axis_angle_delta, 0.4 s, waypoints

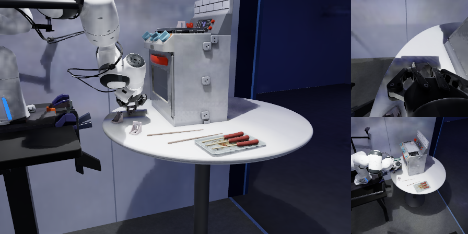R 485 146 26, 12 69 -72, 98 -18 0, 41. Camera 134 -1094 367, 41 86 -29, 90 -43 0

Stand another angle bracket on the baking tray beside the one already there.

position: 0.3 0.0 0.2; rotation: -0.47 -0.87 0.15 0.6; gripper: 3.2
